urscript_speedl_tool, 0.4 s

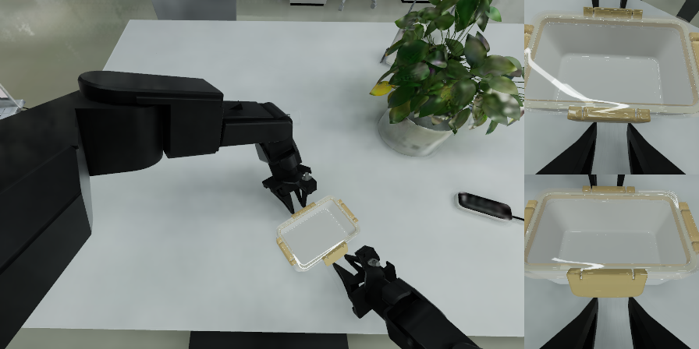R 176 536 79, -38 66 65, 85 -2 52, 30. L 86 534 208, 35 73 -58, -85 -1 -52, 30. Base. Camera 593, 0 87 49, 100 0 0

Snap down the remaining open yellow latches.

speedl(in_tool([0.016, -0.005, 0.022, 0.01, 0.05, 0.03]), a=5) # right
rq_move(178) # right
speedl(in_tool([-0.002, 0.002, 0.011, -0.01, -0.02, 0.00]), a=5) # left
rq_move(179) # left
set_base([0.000, 0.000, 0.000])
